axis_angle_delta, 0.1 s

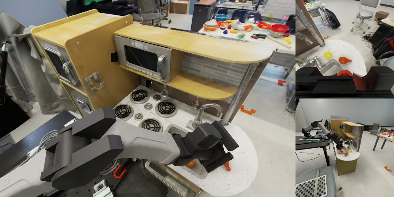R 549 -347 97, 66 -47 -59, -58 -81 0, 51. Camera 229 -325 661, 53 48 -70, 62 -78 -6

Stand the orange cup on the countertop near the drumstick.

position: -0.4 -3.3 -0.5; rotation: -0.34 0.08 -0.94 1.2; gripper: 2.2
